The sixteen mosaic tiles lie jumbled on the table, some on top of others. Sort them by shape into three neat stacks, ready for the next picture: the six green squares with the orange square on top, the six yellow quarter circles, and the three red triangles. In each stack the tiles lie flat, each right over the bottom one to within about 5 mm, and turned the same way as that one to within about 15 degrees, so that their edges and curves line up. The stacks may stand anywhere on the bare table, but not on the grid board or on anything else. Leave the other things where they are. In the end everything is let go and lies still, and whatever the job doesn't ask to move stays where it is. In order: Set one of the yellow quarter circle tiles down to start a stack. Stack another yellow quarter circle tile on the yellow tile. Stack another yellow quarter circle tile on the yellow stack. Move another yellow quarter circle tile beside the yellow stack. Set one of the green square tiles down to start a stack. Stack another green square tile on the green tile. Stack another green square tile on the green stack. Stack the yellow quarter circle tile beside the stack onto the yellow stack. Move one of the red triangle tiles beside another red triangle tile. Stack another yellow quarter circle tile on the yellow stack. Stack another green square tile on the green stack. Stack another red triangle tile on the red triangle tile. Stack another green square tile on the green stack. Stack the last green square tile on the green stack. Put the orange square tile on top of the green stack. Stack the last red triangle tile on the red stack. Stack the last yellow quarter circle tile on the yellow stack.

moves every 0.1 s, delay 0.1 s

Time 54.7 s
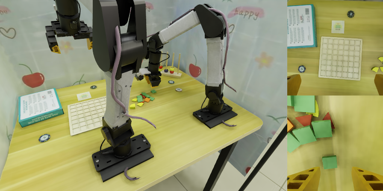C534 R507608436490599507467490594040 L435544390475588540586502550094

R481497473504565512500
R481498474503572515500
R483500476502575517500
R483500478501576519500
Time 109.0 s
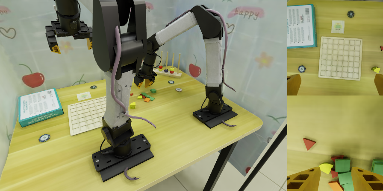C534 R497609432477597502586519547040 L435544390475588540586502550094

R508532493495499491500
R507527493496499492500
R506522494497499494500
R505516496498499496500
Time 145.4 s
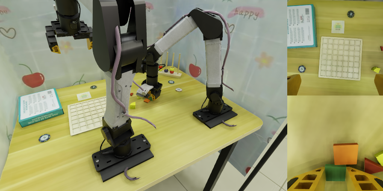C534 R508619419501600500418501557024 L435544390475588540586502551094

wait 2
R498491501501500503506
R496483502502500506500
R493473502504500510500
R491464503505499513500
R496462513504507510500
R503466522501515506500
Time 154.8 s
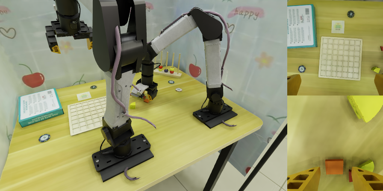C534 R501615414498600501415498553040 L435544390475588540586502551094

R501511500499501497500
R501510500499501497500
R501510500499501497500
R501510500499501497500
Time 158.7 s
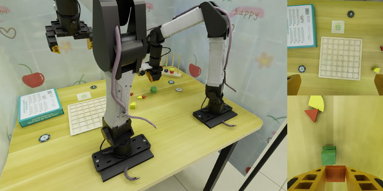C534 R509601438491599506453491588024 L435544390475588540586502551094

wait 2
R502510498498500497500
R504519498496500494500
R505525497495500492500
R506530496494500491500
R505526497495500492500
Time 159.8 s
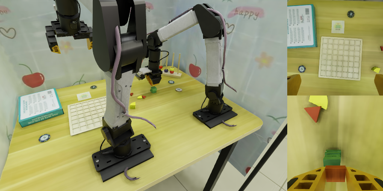C534 R510607438497600501453497588024 L435544390475588540586502551094

R503512498498500496500
R503512498498500496500
R503512498498500497500
R502510499498499497500
R503507498
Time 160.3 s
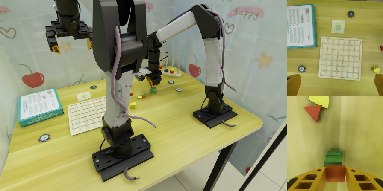C534 R510609437499600500453500588024 L435544390475588540586502551094

R502504499
hold
hold
hold
R501501500500500500517
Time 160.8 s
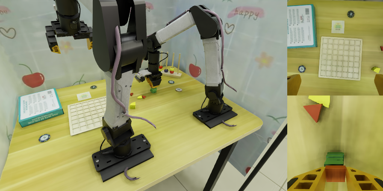C534 R511610437500600499453500588024 L435544390475588540586502551094

R501501500500500500517
R501501499500500500510
hold
R502501499
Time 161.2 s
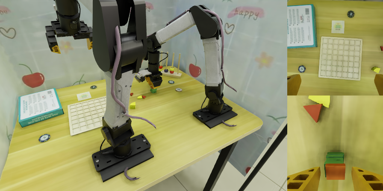C534 R511610437500600499453501588040 L435544390475588540586502551094

R502501499
R500493500501500502500
R497486502503500504500
R495478503505500506500
R493469505506500509500
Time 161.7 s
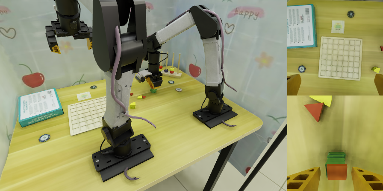C534 R511610437500600499453500588040 L435544390475588540586502551094

R486472496506507511500
R479480486505514512500
R472491474502525513491
R467498462500531514491
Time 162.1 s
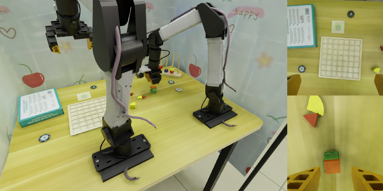C534 R507605436491599505459492591038 L435544390475588540586502551094

R470506463498533514494
R474511468497533513500
R485506481498525508500
R493498491499516505500
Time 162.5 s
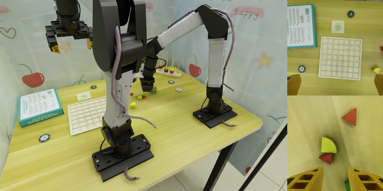C534 R498610424480598507488490599031 L435544390475588540586502551094

R496495498500509503500
R496494499501505503500
R496494500502503502500
R496494500502502502500
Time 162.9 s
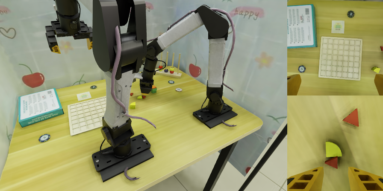C534 R497611424480598507495491600031 L435544390475588540586502551094

R496494499502501502500
R497494500
R498494501
R498495501
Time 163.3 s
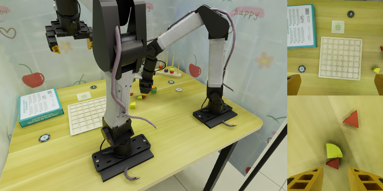C534 R497610423479597508497491600031 L435544390475588540586502551094

R499497500
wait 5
R501510499499500497500
R502520498498500494500
R504525497497500492500
R505530497496500491500
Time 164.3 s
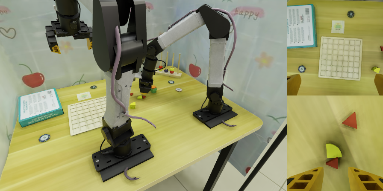C534 R497611423480598509496491599031 L435544390475588540586502551094

R504525498497500492500
R503519499498500494500
R501514499498500496500
R501511500499500497500
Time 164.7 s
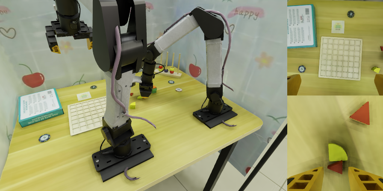C534 R498615423485599507496492600031 L435544390475588540586502551094

R501511500499500497500
R501511500499500497500
R501511499498500497500
R501511499498500496500
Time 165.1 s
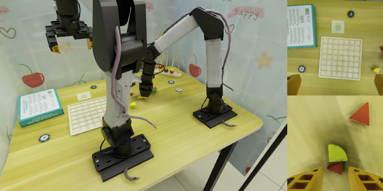C534 R498616423485599507496493600031 L435544390475588540586502551094

R501508500499500497500
R499503500
R498499501
R498499501
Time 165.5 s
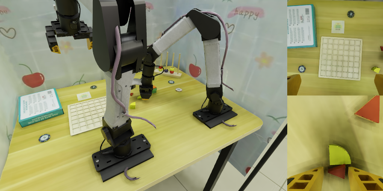C534 R499618422488599506495494600031 L435544390475588540586502551094

R498499501
R498499500
hold
hold
hold
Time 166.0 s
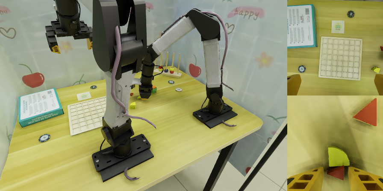C534 R498618422487599506495494600031 L435544390475588540586502551094

hold
R500500500500500500484
R500500500500500500484
R500500500500500500492
R500500500500500500495
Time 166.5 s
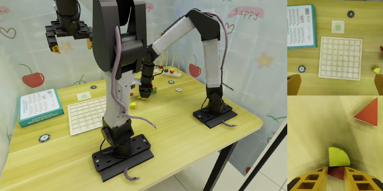C534 R498618422488599506495494600020 L435544390475588540586502551094

R500500500500500500495
R500500500500500500495
R499493501501500502506
R497486502501500504500
R495478503502500507500
R493470504503500510500
R483466508502498506500
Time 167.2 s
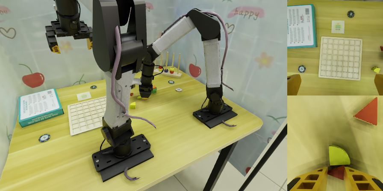C534 R498616423486599507495493600020 L435544390475588540586502551094

R475468510501495499500
R462476515499491493500
R456489516497488488500
R460499514497487488500
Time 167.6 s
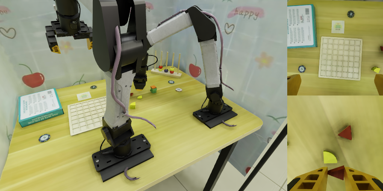C534 R489607426491600504492495600020 L435544390475588540586502551094

R463501512497487491500
R477500507498490496500
R487500504500493500500
R497499501500495500500
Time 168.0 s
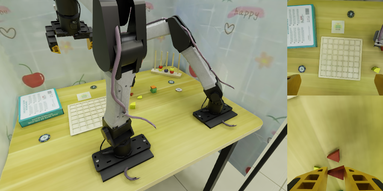C534 R478607430501600501483500598020 L435544390475588540586502551094

R499499500500496500500
R500501500500497500500
R501502500
R501502499
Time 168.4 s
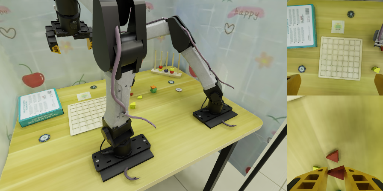C534 R478606430501600501480499598020 L435544390475588540586502551094

R501502499
R501502499
R501502500
R502502500
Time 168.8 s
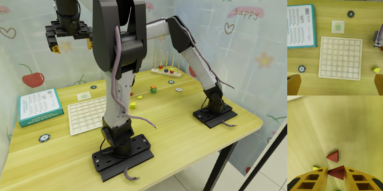C534 R478606430501600501479499598020 L435544390475588540586502551094

R502502500
R502502500
R502502500
R502502500
R502502500
R502502500
R502502500
R502502500
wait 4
R503509500499500497500
R506519499498499495500
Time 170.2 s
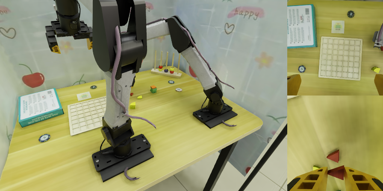C534 R478607430502600500479500598020 L435544390475588540586502551094

R506523499497499494500
R506522499497499494500
R503513500498499497500
R500507500499500499500
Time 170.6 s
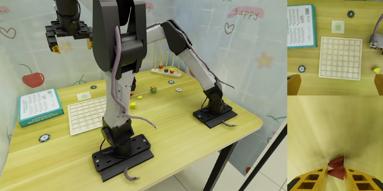C534 R480615429510600497478505597020 L435544390475588540586502551094

hold
hold
hold
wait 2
R499499501500500500521
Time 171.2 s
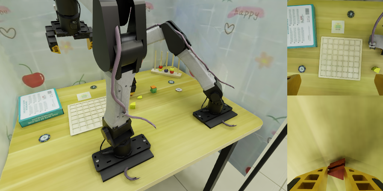C534 R480616429510599497478505597020 L435544390475588540586502551094

R499499500500500500521
R498499501500500501512
R498498501
R498498501
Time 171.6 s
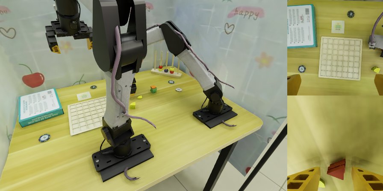C534 R481616429511599497478505597040 L435544390475588540586502551094

R499498500
R496489501501500503500
R494480502502500505500
R491470503503500508500
R488460504504500511500
R496460501505496513500
R505464498505492514500
R521475491504487512500
R532487487503483509500
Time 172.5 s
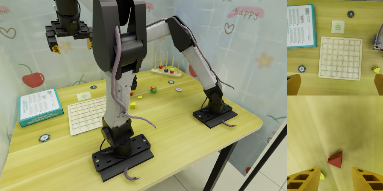C534 R481610429500600501474499597040 L435544390475588540586502551094

R533496486503482506500
R528500487502483506500
R516497492502488505500
R509493495501493503500
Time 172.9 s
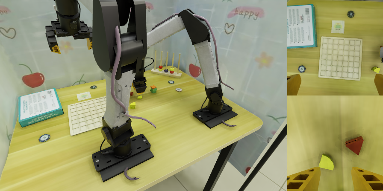C534 R491612425495600503458495591040 L435544390475588540586502551094

R502490497500496504500
R500489498500498504500
R500489498500499504500
R500488498500499504500
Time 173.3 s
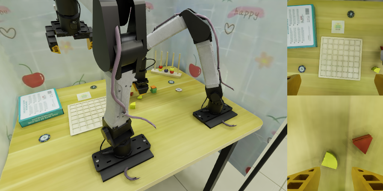C534 R492612424494600503456495589040 L435544390475588540586502551094

R499490498500500504500
R500494498
R501499499
R501502499
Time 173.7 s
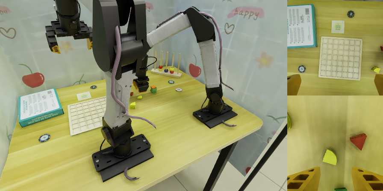C534 R491609424491600503455493589040 L435544390475588540586502551094

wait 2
R503511500499500496500
R506521499498500493500
R508527499497500491500
R510532498497500490500
R509528498497500491500
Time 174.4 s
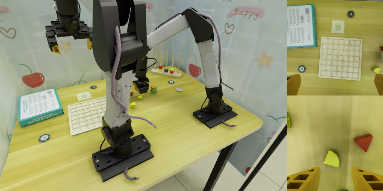C534 R492613423495600502455496589040 L435544390475588540586502551094

R507522499498500493500
R505517500498500495500
R504514500499500495500
R504513500499500496500
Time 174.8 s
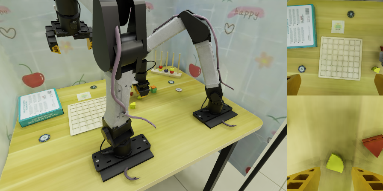C534 R493615423497600501455498589040 L435544390475588540586502551094

R504513500499501496500
R504513500499500496500
R504513500499500496500
R504511500499500496500
R502506501
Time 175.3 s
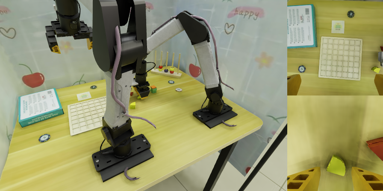C534 R494618423500600499455501589040 L435544390475588540586502551094

R501501501
hold
hold
R500499502500500500480
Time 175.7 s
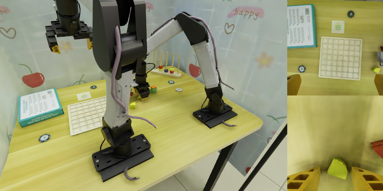C534 R494619423501600499455501589040 L435544390475588540586502551094

R500499502500500500480
R500499501500500500489
hold
hold
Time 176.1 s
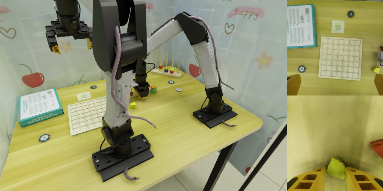C534 R494619423501600499455501589024 L435544390475588540586502551094

hold
R497493502501500502506
R495486502502500504500
R492478503503500507500
R489470504504500510500
R485456491503501510500
R483445477502501508500
R475448460502502508500
R467455447502503510500
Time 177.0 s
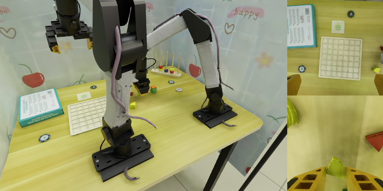C534 R492609418498600500454499589024 L435544390475588540586502551094

R471473447501504509500
R477487454500506508500
R485490473500507506500
R489490487500506505500
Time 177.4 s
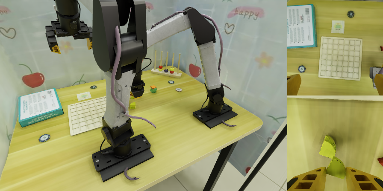C534 R486606403495600500455497589024 L435544390475588540586502551094

R492490495501505504500
R492490496501503504500
R492490496501502504500
R492490496501501504500
